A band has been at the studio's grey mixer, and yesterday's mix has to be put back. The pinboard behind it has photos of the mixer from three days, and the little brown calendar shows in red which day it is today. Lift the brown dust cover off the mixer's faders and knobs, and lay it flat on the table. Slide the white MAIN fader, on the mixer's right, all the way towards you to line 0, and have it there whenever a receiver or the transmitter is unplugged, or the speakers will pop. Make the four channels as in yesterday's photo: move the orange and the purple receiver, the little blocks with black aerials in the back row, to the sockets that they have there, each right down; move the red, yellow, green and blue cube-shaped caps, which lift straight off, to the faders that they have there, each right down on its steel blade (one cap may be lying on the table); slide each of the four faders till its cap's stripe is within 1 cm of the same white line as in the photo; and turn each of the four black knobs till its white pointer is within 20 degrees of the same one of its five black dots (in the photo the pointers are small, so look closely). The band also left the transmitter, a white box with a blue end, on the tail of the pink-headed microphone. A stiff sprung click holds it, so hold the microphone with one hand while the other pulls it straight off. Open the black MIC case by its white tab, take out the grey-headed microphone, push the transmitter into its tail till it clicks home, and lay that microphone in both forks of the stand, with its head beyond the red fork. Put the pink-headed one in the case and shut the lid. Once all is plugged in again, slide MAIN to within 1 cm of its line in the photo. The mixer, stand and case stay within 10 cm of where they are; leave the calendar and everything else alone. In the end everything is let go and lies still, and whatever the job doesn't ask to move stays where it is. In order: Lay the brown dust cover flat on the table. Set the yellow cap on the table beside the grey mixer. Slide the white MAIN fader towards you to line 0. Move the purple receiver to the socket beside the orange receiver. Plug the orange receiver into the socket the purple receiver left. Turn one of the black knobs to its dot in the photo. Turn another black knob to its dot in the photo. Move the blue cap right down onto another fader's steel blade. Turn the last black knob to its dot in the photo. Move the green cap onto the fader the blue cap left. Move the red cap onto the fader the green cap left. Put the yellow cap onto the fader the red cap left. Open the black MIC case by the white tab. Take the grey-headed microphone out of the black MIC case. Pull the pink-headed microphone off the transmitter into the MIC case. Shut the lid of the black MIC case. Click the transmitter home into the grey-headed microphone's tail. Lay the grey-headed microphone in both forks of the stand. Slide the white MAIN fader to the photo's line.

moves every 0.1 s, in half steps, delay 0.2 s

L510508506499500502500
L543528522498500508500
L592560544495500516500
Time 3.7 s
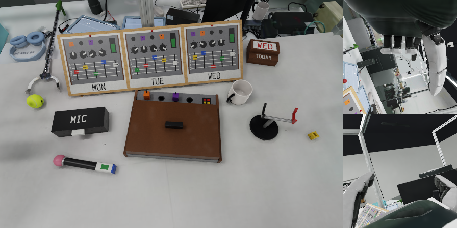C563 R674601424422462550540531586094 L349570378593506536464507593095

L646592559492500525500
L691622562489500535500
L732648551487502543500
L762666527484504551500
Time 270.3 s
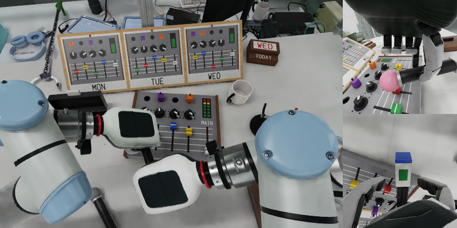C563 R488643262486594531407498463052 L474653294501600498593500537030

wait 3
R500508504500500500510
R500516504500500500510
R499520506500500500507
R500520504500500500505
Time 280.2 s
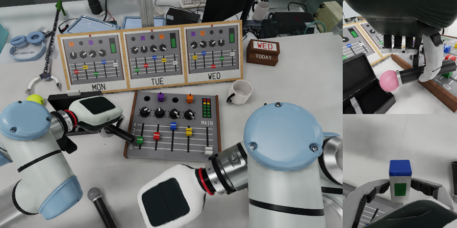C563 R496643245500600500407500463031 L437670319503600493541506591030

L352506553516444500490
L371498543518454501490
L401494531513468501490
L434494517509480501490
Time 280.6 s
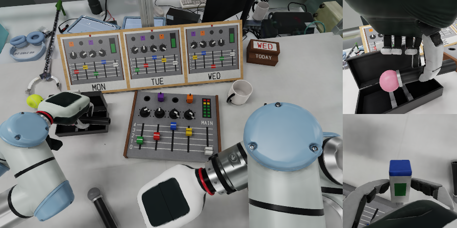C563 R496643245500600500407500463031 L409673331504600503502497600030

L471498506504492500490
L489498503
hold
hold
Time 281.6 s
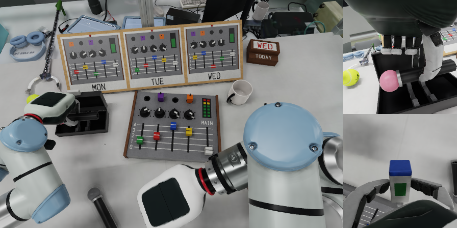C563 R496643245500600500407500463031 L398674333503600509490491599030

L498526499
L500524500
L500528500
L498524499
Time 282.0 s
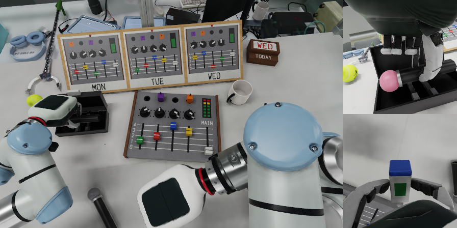C563 R496643245500600500407500463031 L398679333503600509490491599030

L498522499
L497520501
L499522502
L498516499
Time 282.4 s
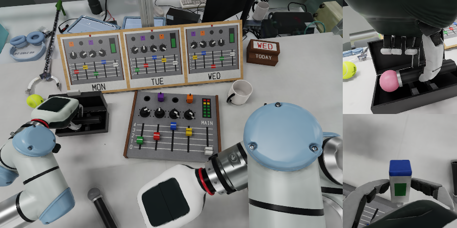C563 R496643245500600500407500463031 L398683333503600509490491599030

L498508499
L498504499
L499502502500500500524
L499502502500502500524
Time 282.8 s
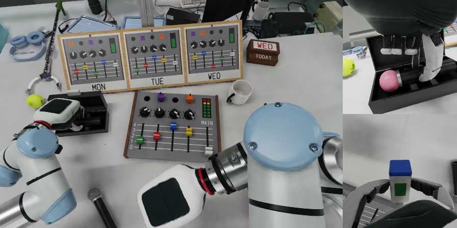C563 R496643245500600500407500463031 L398685333503600509490491599030

L499502502500500500519
L497500501500500500506
hold
hold
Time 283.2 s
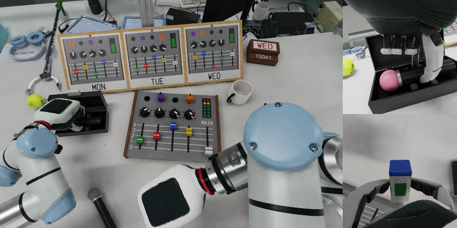C563 R496643245500600500407500463031 L398686333503600509491491599042

hold
L500488500
L500476500
L500466500
L500476500
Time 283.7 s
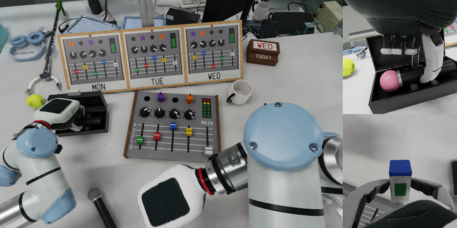C563 R496643245500600500407500463031 L398685333503600509491491599042

L500476500500500500536
L500474500500500500536
L500466500500500500520
L502476501500500500505
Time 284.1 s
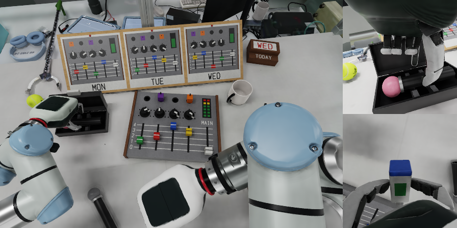C563 R496643245500600500407500463031 L398680333503600509491491599066

L502476501
L500474500
L500464500
L500476500
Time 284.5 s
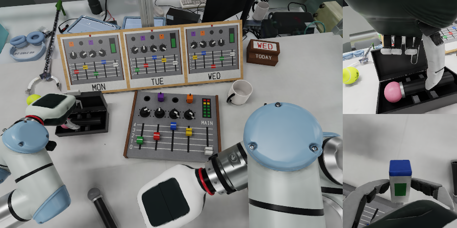C563 R496643245500600500407500463031 L398675333503600509491491599075

L501488503
hold
hold
hold
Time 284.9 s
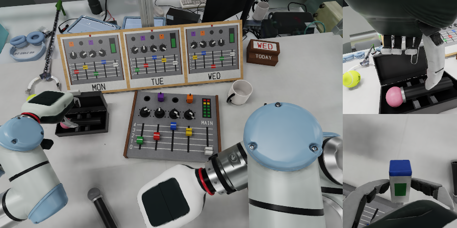C563 R496643245500600500407500463031 L398672333503600509491491599075

hold
L500498493499502495500
L500490472498510483500
L500472444498518467500
L504450421498524460500
L510436415498524460500
L510446434497518473500
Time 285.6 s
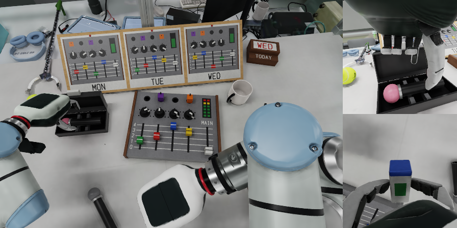C563 R496643245500600500407500463031 L398669327516598508497493600075

L504472465499510486500
L501492491
hold
hold
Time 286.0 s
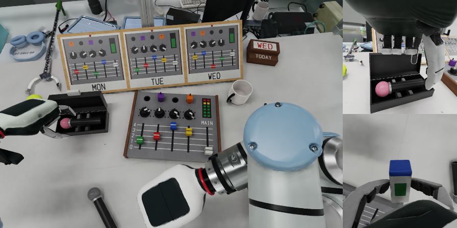C563 R496643245500600500407500463031 L399661317532595504506493600075

hold
L503500502
L509500512501504498500
L517500526501510494500
L522498543504518489500
L524492554505524487500
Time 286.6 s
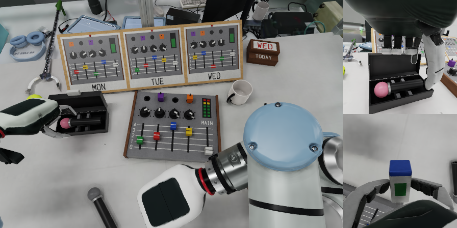C563 R496643245500600500407500463031 L400661319533594504507493599075

L522486561508528486500
L515478566511532488500
L501472566513536489500
L483466564515540495500
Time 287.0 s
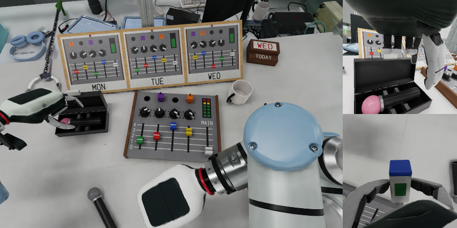C563 R496643245500600500407500463031 L404659328541591502521488597075

L467462557517542498500
L449462551519542504500
L432464541521542508500
L420468534519538511500
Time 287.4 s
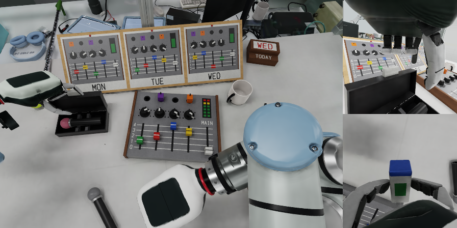C563 R496643245500600500407500463031 L401653339544590500544478587075

L413472526520534514500
L415478520517530515500
L422484515514526515500
L436488511512518511500
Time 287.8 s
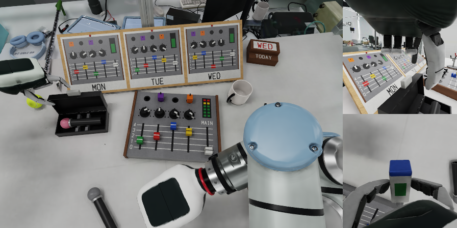C563 R496643245500600500407500463031 L387648345538592501564473571075

L459492506507510508500
L480496502503504502500
L495500501
hold
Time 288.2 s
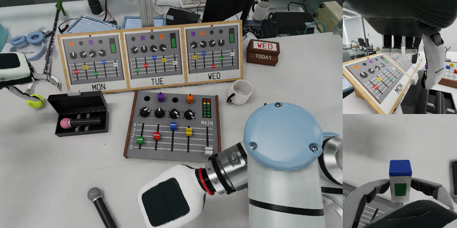C563 R496643245500600500407500463031 L377646347532595503573473562075

hold
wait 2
L506500501500504500500
L523502504497512501500
L544506507493526500500
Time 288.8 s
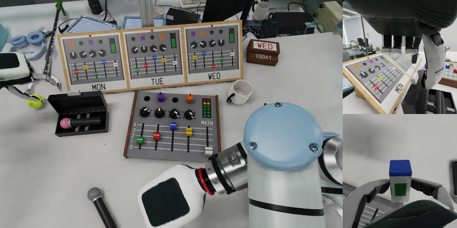C563 R496643245500600500407500463031 L377646347532595503574473562075

L560508512489538503500
L566510513487546506500
L562512517486550513500
L554514522485550517500
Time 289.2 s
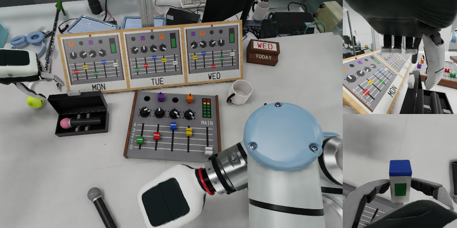C563 R496643245500600500407500463031 L384646348531595494583476550075

L541514529488548521500
L529512533493542524500
L518510536496534523500
L510508534498524520500
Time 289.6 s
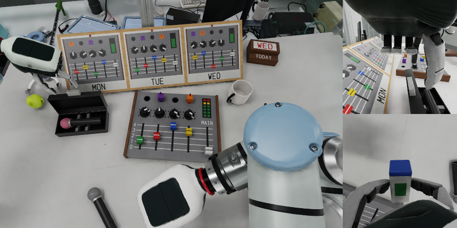C563 R496643245500600500407500463031 L393648353517596479596489524075

L508506523499514513500
L504504509500506507500
L504502500
hold
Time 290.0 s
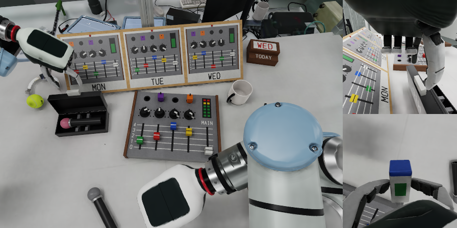C563 R496643245500600500407500463031 L394649359503597476599500511075

hold
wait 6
L500512500
L499524497
L499530497
